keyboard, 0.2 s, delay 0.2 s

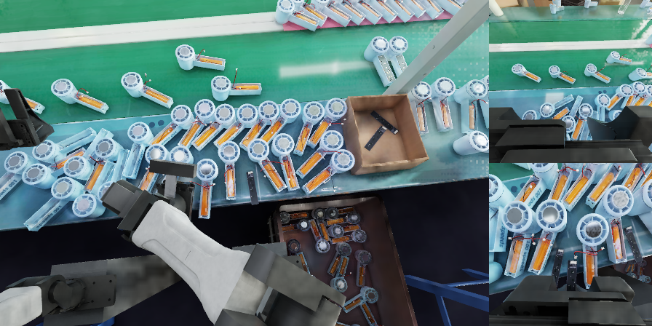R -153 628 78, 6 91 42, 99 0 -14, 17. L -442 457 221, -5 71 70, 100 1 7, 74. Camera 671, 0 95 32, 100 0 0

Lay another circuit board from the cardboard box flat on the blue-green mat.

R> f9 w9 x5
